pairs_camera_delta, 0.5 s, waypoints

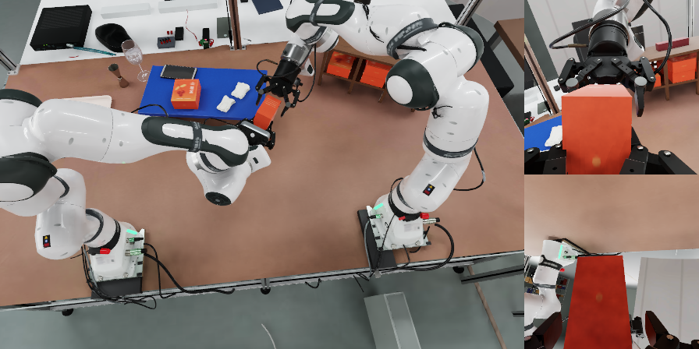R 22 -216 1018, -43 90 4, 90 43 -1, 88. L 4 -177 994, 34 -69 64, 89 45 1, 50. Camera 1136, -2 -43 -90

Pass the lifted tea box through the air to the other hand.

R: position x=-4 y=-2 z=-6 rotation rx=+0.2 ry=-0.7 rz=+0.9 grip=+1 | L: position x=-2 y=+0 z=+0 rotation rx=-0.2 ry=+0.0 rz=+0.1 grip=-40
